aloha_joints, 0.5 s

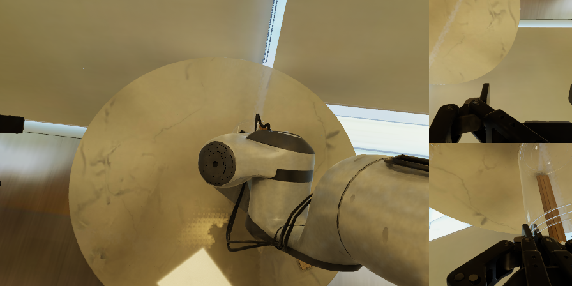R joints 16 0 14 -145 -66 145 117, 475 -128 163, 51 -31 -80, 54 84 2, 5. L joints 2 -63 8 -161 4 126 5, 349 366 399, 46 0 -89, 0 100 0, 88. Camera 70 -48 969, 45 6 -89, 13 -99 0
[0.026, -1.091, 0.145, -2.803, 0.066, 2.202, 0.079, 1.00, 0.272, 0.000, 0.239, -2.524, -1.148, 2.525, 2.040, 0.06]

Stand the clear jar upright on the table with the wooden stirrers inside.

[0.026, -1.091, 0.145, -2.803, 0.066, 2.202, 0.079, 1.00, 0.271, 0.036, 0.239, -2.526, -1.217, 2.551, 2.078, 0.00]
